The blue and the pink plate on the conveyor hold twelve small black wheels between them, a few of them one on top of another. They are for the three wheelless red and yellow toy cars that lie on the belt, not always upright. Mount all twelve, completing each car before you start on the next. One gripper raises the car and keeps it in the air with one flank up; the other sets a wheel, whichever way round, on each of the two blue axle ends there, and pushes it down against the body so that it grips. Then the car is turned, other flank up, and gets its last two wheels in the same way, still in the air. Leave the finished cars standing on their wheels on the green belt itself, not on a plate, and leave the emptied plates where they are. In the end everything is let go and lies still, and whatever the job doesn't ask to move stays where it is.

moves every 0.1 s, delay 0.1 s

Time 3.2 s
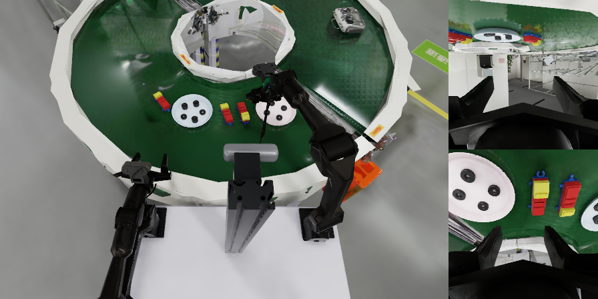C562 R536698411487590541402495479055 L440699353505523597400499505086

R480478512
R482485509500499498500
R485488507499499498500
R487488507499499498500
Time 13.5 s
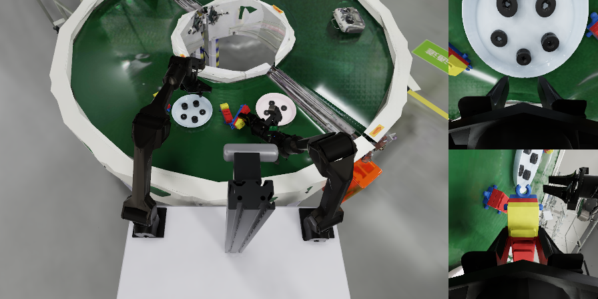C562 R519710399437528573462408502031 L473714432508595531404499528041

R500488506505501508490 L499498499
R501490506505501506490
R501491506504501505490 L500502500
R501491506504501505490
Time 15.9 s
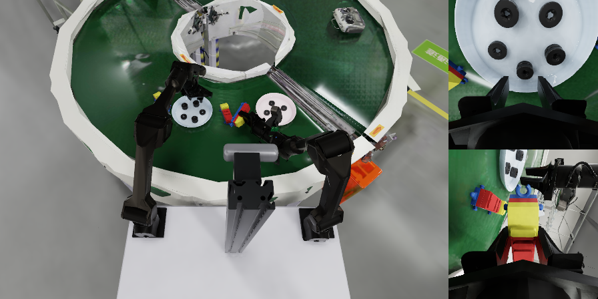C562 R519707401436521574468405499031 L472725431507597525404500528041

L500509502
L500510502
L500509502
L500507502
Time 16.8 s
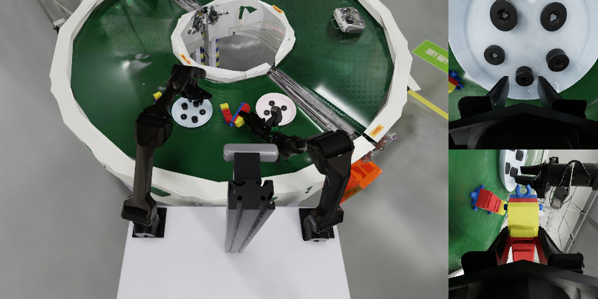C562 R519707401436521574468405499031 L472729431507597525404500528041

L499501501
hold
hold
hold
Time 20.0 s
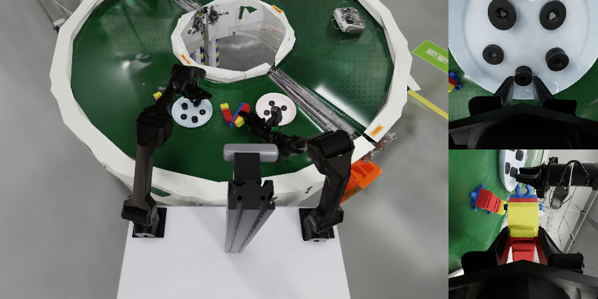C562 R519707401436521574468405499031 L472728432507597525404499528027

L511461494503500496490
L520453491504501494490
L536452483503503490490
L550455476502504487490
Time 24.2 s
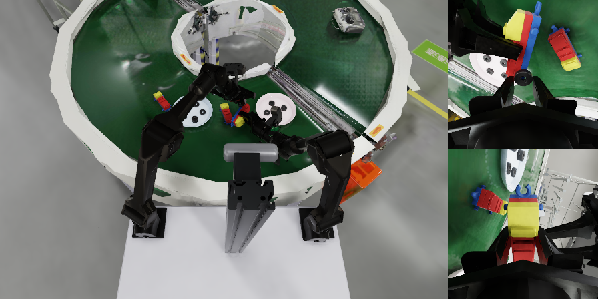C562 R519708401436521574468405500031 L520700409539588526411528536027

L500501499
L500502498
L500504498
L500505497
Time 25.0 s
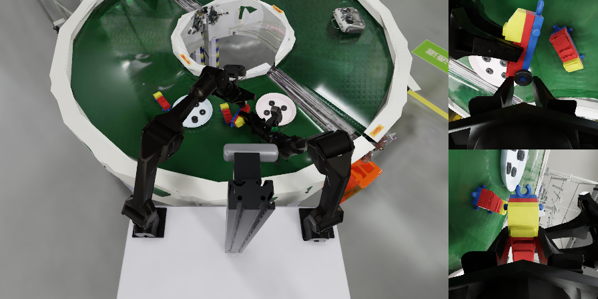C562 R519708401436522574467405500031 L521702409539588528411529536027

L501513496
R499497500 L501514496
R498496500 L500513496
R498495501 L500511496497501501490
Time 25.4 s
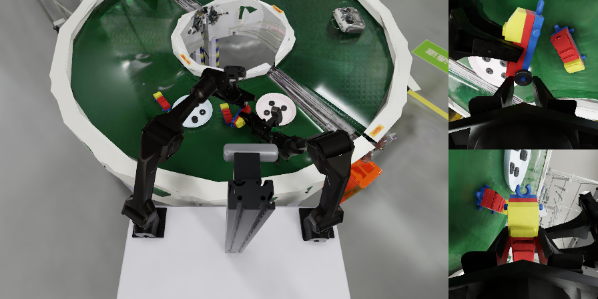C562 R520709400437523574467406501031 L521703409540587529411529536027

R497495500 L498503497497501501490
R498495500 L497495498497501501490
R498495500 L497496498497501501490
R499498501 L497500498497501501490
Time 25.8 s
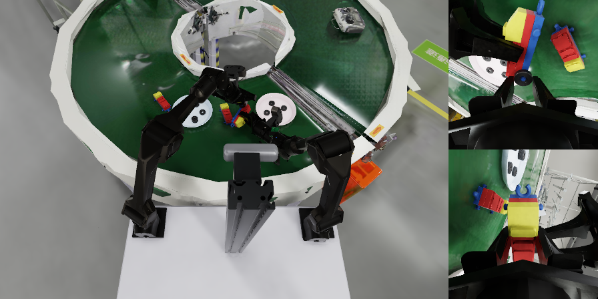C562 R519707401436520574469405499031 L521701409540587528411529536027

L498503498
R500503500 L498505497
R500503500 L498505497
R500503500 L499505497
R500503500 L498505497
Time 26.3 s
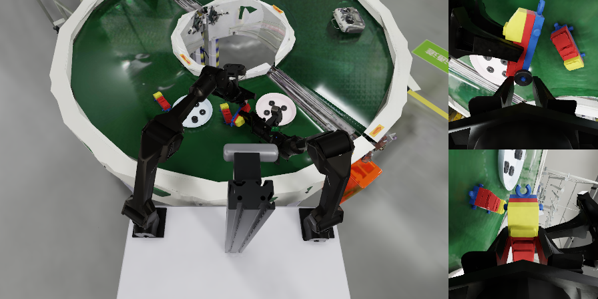C562 R519707401436520574468405499031 L521701409540587528411529536027

L498503497
L499502498
hold
hold
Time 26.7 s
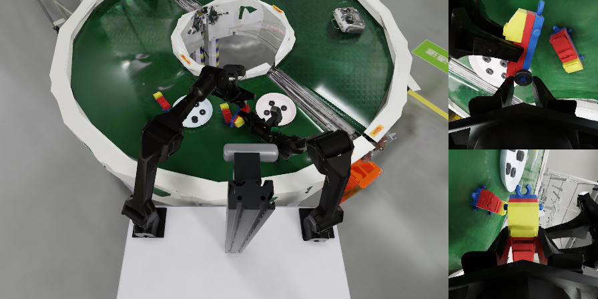C562 R519708400436521574468405499031 L521701409539588527411529536027

hold
L500501499500500500516
L500501499500500500516
L500501499500500500510
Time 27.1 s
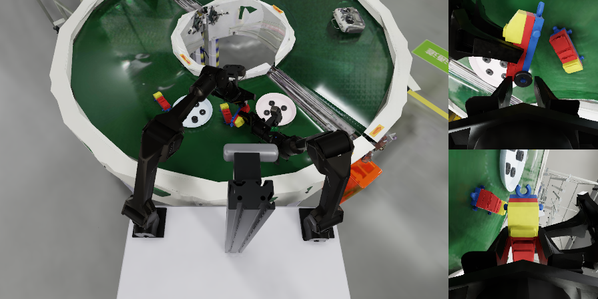C562 R519707401436521574468405499031 L520702409539588526411529536041

hold
hold
hold
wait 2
L498488500
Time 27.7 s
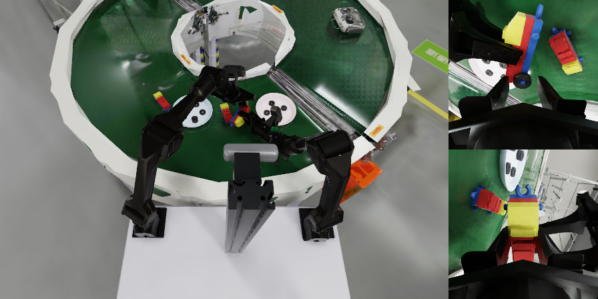C562 R519708401436521574468405499031 L520702408539588526411529535041

L494478500
L489469500
R501502500 L486462502503499499500
R501503500 L477466507504498498500
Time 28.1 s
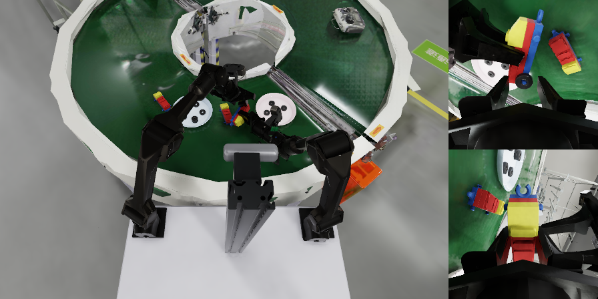C562 R518707401436520574469405498031 L519698407539589524411529536041

R501503500 L469472511504498498500
R501503500 L461483512503498500505
R501503500 L456495510501498502505
R501503500 L467500506
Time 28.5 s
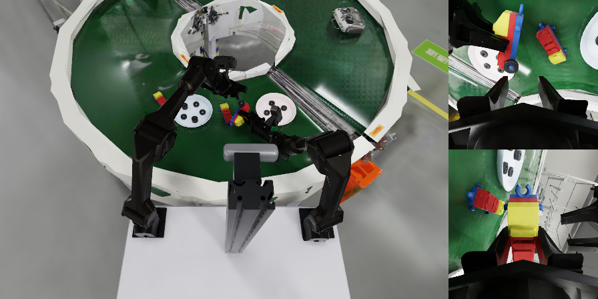C562 R518707401436520574469405498031 L508693410538589526411528535045

R501503500 L469507503499499505500
L469513501498499507500
L469516500498500508500
L464520500498499510500
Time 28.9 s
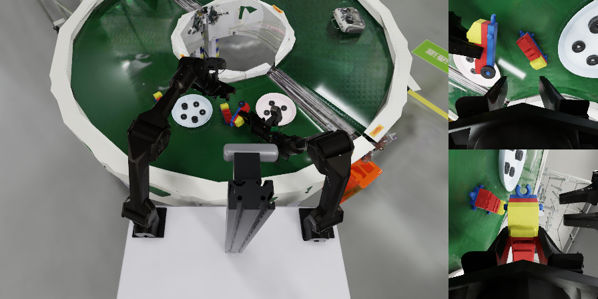C562 R519707401436521574468405499031 L500698410533592523409524535045

L461522501498499511500
L460522502499499511500
L460522503499499511500
L460523503499498511500
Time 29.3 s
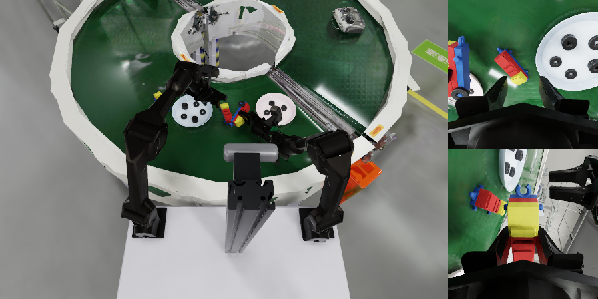C562 R519707401436521574468405499031 L488707409522596519407515534045

L460522503499498511500
L461525503499499512500
L463525504499499512500
L468523504499499511500
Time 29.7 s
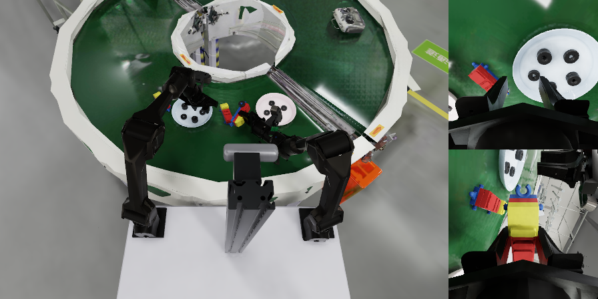C562 R519707401436521574468405499031 L478715409512598518406506533045

L476523503499499508500
L483523503499499505500
L487521503500499503500
L488518503500499503500
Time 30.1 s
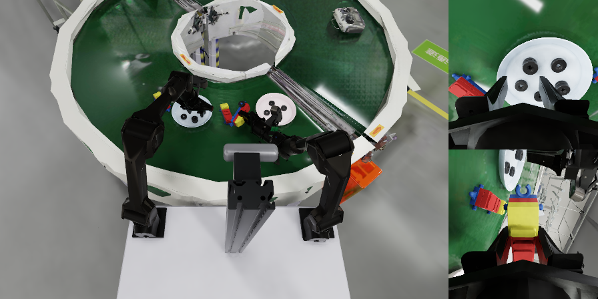C562 R519707401436521574468405499031 L474722409508598517406502533045

L490512503500500503500
L491507503
L491504503
L491503502
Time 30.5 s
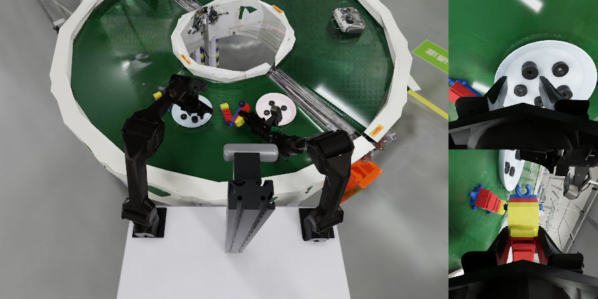C562 R519707401436521574468405499031 L474724409508598517406502534046

L491503502
L492503502
L495505501
L497506501
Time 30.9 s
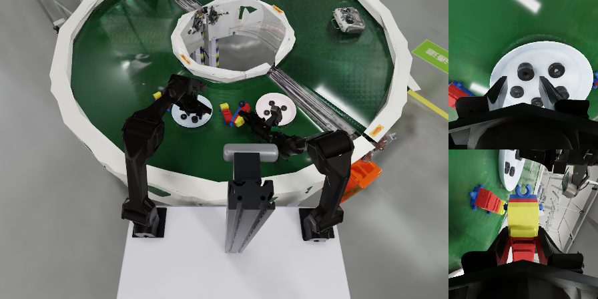C562 R519707401436521574468405499031 L472725410506598517406500533046

L499508501
L500509500
L500510500
L500507500
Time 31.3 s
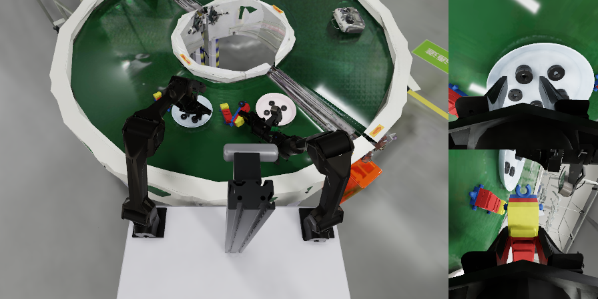C562 R519707401436521574468405499031 L472727410506598517406500533046

L500504500
hold
hold
hold
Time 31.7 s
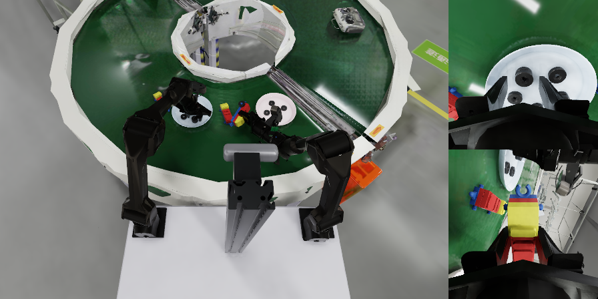C562 R519707401436521574468405499031 L472728410506598517406500533046

L499500499500500500470
L500500499500500500470
L500500500500500500483
L500500500500500500490
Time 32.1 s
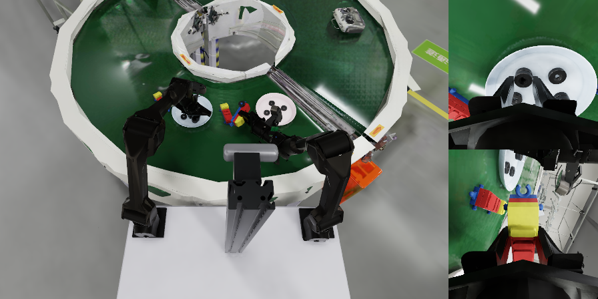C562 R519707401436521574468405499031 L472729410506598517406500533027

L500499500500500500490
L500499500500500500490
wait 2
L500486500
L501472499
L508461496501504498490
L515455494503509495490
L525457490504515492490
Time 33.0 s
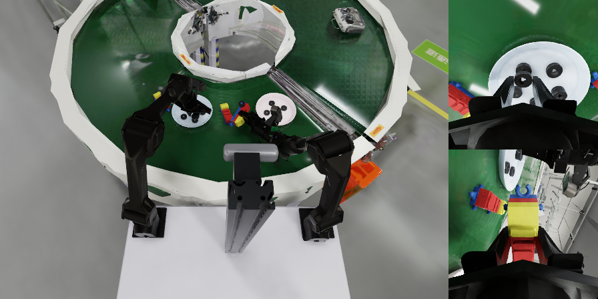C562 R519707401436521574468405499031 L472721409507598518406500535027

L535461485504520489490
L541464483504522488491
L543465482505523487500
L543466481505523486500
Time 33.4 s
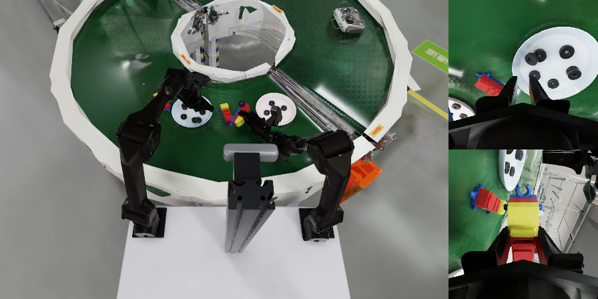C562 R519707401436521574468405499031 L481710405521596519417507555016

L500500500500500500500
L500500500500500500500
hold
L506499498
